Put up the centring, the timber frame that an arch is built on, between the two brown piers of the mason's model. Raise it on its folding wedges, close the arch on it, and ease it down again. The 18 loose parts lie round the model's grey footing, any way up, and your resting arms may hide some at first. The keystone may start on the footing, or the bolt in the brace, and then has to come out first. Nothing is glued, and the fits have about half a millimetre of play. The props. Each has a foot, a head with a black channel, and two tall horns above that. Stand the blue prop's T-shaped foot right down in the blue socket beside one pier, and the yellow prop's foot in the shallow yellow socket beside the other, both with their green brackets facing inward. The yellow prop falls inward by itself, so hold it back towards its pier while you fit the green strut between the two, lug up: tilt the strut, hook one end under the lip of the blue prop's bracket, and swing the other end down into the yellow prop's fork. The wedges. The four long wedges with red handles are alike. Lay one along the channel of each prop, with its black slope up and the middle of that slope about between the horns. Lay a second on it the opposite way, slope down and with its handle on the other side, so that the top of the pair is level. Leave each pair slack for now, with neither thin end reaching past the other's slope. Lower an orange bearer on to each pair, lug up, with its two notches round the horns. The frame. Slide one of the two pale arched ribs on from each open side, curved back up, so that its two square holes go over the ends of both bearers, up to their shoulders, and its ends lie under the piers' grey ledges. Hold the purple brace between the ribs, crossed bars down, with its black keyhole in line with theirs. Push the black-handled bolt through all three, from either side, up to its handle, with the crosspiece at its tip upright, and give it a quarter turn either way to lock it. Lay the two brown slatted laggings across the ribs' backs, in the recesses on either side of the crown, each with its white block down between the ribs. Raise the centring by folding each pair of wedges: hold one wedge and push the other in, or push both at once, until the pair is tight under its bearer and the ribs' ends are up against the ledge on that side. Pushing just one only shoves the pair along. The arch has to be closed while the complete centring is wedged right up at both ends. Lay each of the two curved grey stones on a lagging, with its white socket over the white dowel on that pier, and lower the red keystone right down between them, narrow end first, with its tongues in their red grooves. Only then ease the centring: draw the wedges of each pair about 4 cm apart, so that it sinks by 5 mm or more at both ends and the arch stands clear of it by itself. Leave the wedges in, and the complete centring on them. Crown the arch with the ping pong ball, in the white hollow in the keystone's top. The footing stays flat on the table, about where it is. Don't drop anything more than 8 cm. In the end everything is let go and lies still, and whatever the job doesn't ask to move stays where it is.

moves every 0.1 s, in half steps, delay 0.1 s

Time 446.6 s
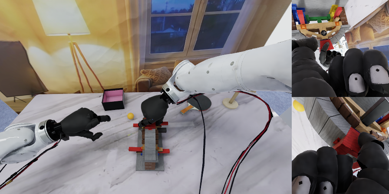C544 R506611325500600499600500495040e565520276 L460605316573568509548440564047e380548234

R502504499
R502504499
R502504499500500497511
R502504499500500497511
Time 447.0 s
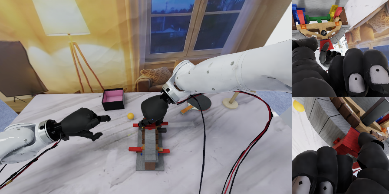C544 R506612325500600499600500495042e565520276 L460605316573568509548440564047e380548234

R500502497500498500505
hold
hold
R502504499
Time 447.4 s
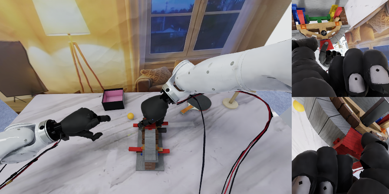C544 R506612324500600499600500496048e565520276 L460605316573568509548440564047e380548234

R502496499
R502486499
R502474499
R500468500
R498460501
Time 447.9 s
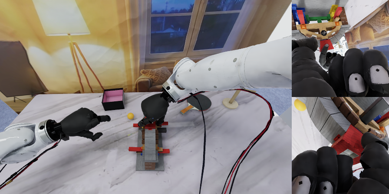C544 R506609324500600499600500496048e565518276 L460605316573568509548440564047e380548234

R500454500
R500470500
R497488500
R498498497
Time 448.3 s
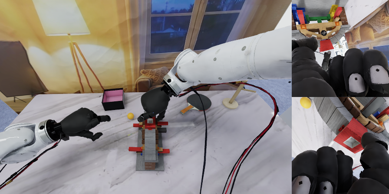C544 R506602325500600500600500496048e567513274 L460605316573568509548440564047e380548234

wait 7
R507484493495516503500 L509516496487494492500
R515466487491530509500 L517530490475490486500
R524464483493534510500 L524544483468490483500
R522472482493534510500 L524542483468490483500
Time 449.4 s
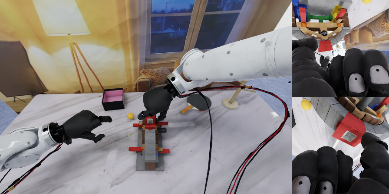C544 R507598323496600496598503481048e572509272 L462608316577564506540445574048e381550234

R522482479491532509500 L524542483470490482492
R522488479491532509500 L524542483470490482492
R522496479491532509495 L525544480468490483493
R522502479490534507495 L526542481470490482500
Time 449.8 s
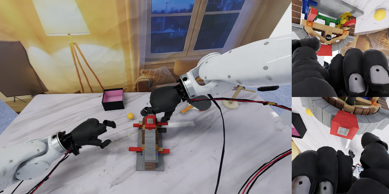C544 R511594320486599492590509457048e583504266 L466616313585553500526459587041e383554235

R522510479490534507500 L526542481470490482494
R521514481491532509500 L524542483467490482500
R522520479490534510495 L524540483469490480495
R522522479490534510495 L524540483470490482500
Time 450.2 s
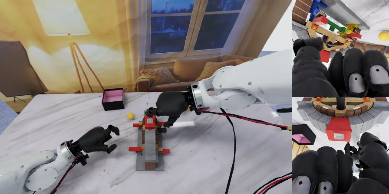C544 R515596317477597490575511435045e591502261 L470623311591540497513477596033e386559236

R521526478491534509500 L526542481468490483500
R519530479491534509500 L528542480470490482500
R518534477490532510494 L533532484479494488500
R521540478490534510494 L535526487488498494500
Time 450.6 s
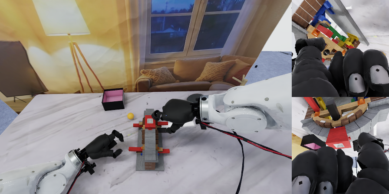C544 R519600314468594492555511417039e598505258 L475631308596528498504496600030e389564237

R521546478490534510500 L522512497495498496500
R519550474487532509500 L509504499
R517558476487534509500e529552492
R518564477490534510500e527562496
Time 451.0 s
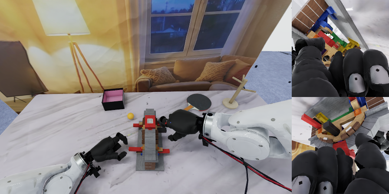C544 R523609311460591494532508406034e603512256 L478633307597526498502500600030e391567237

R515570477491532511500
R514568478491528509500
R511554480492520506500
R508544487493516505500
